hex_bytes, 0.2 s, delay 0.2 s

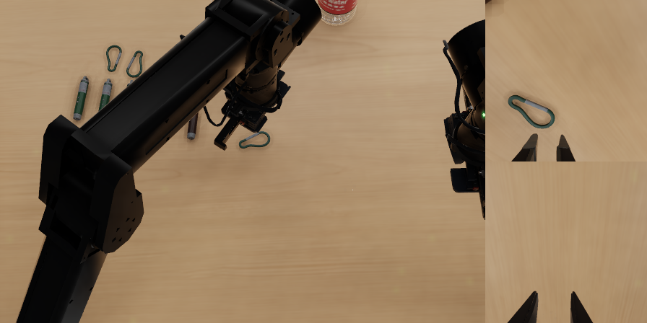R 239 761 266, 0 100 0, 1 0 -100, 19. L -18 813 367, 0 100 2, 57 -2 82, 12. Camera 864, -5 94 35, 100 5 0

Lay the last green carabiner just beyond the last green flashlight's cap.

800800800800800800C4D7FD8018088017F8804DF5
